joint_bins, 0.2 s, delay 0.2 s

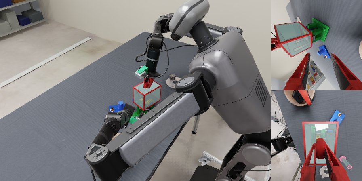R joints 43 166 -50 -9 -80 43, 302 10 219, 7 24 -97, 96 -28 0, 20. L joints -9 108 -43 26 24 112, 306 176 138, 23 -76 -61, 8 64 -76, 51. Camera -140 808 906, 42 -66 -63, -84 -54 0

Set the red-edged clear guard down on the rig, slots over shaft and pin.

126 128 128 127 127 128 0 128 128 128 128 128 128 146
